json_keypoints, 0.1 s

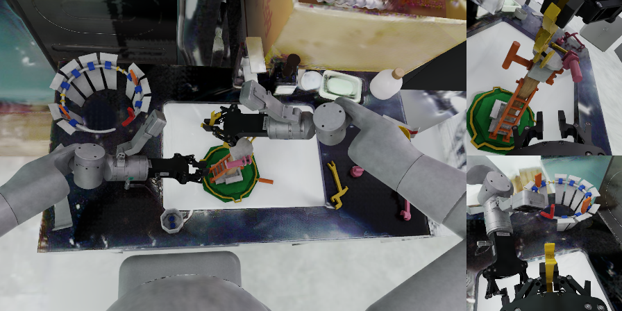R 436 -58 168, 17 88 -44, 98 -18 3, 8. L 369 -46 53, 6 -96 -28, -80 -22 56, 21. Camera 138 10 881, 30 -15 -94, -5 -99 15
{"right": {"points": [415.6, -163.7, 220.1, 422.6, -55.4, 167.1, 449.7, -60.3, 167.9]}, "left": {"points": [361.7, 69.3, 86.6, 353.0, -50.0, 64.4, 385.8, -41.2, 41.5]}}

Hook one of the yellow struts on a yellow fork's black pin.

{"right": {"points": [417.1, -170.5, 200.4, 422.9, -62.5, 147.4, 442.7, -65.0, 148.2]}, "left": {"points": [361.9, 69.6, 86.7, 353.0, -49.8, 64.5, 386.1, -40.9, 41.4]}}
